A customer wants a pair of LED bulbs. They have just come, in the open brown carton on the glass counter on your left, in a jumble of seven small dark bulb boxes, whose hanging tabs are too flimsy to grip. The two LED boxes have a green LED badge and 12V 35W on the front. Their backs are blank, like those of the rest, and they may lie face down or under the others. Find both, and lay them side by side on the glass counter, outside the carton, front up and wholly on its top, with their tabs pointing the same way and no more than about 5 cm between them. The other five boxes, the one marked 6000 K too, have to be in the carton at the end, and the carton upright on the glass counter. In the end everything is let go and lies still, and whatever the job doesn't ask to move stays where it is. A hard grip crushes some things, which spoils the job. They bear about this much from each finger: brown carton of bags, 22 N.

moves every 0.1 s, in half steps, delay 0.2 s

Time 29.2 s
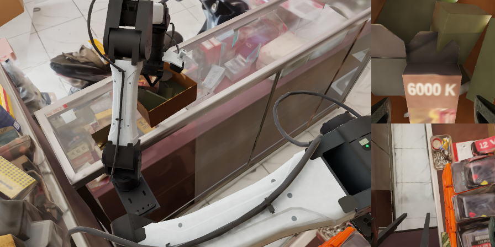C555 R567611294540588525554500416099 L471692431487599492497492400077

hold
L499510493497500501500
L498520484493500501500
L498530484493498501500
L498536488
L495540491497498501495
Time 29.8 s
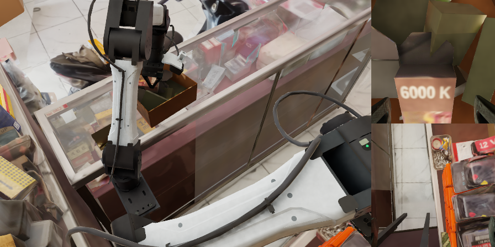C555 R567611294540588525554500416099 L471694429487599489497489401077

L495540496500498500495
L496532500
L497526501500500500500
L500516504
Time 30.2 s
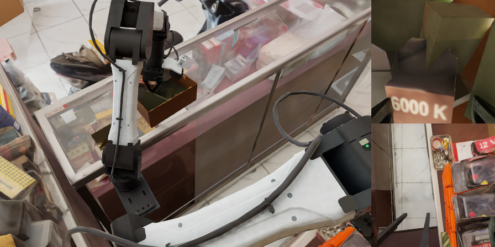C555 R567611294540588525554500416099 L471699429487599490497490401072

L499508506502500501500
L500506504
L500506504
L500504504
